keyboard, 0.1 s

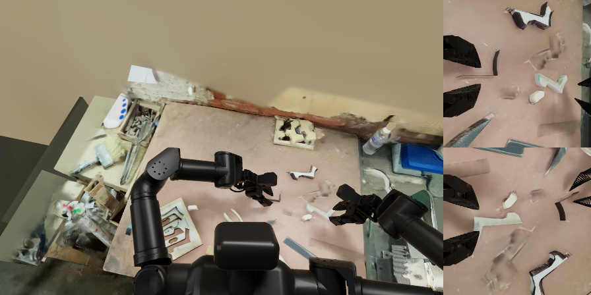R 454 1103 303, -28 94 18, 55 1 83, 39. L 207 1145 384, 61 79 -9, -15 0 -99, 30. Camera 1176, -1 87 50, 100 1 0

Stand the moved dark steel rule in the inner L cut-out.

L> x30
